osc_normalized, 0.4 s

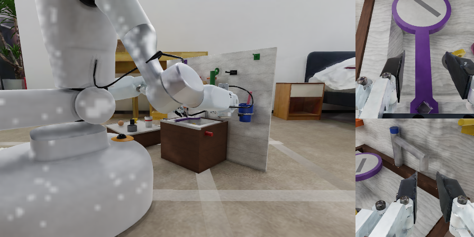R 614 -94 293, 68 69 -26, 71 -70 0, 19. L 508 61 256, 76 6 -64, 9 -100 1, 43. Camera -212 -768 448, 62 76 -18, 77 -63 0

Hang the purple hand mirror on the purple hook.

[0.000, 0.000, 0.000, 0.000, 0.000, 0.000, 0.61, 0.086, 0.001, -0.069, -0.001, 0.000, -0.001, 0.11]
